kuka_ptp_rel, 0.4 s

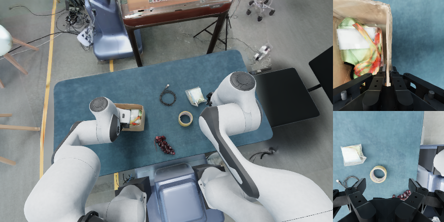R joints 0 -41 0 -154 0 114 45, 333 -250 306, 2 0 -100, -100 0 -2, 85. L joints -4 -9 -1 -153 2 142 51, 403 219 143, -3 2 -100, -98 22 3, 6. Camera 160 0 1022, 30 -6 -95, -20 -98 0

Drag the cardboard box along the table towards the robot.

L: PTP_REL {A1 -0.25, A2 -1.86, A3 -0.23, A4 -1.79, A5 -0.06, A6 0.00, A7 -0.41}
L: GRIP(0.5)
